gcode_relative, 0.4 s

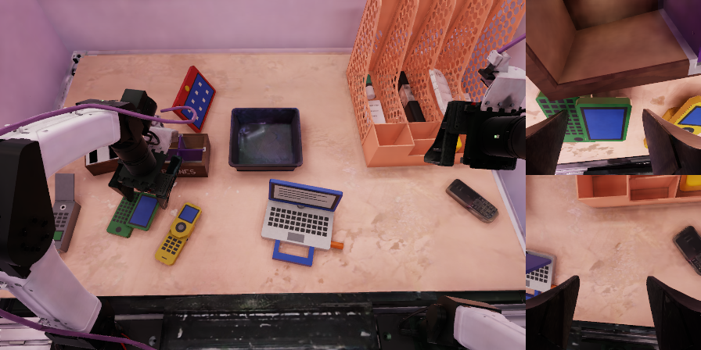R 281 -321 208, 60 10 -80, -1 -99 -13, 68. L 288 269 28, 1 0 -100, -26 -97 0, 77. Camera -24 18 701, 48 -1 -88, -1 -100 0

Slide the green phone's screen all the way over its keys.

T1 G91 G1 X0.0 Y0.0 Z0.0 A0.0 B0.0 C0.0 S67.7
T2 G91 G1 X0.1 Y-0.4 Z0.3 A0.2 B-0.1 C0.4 S24.8
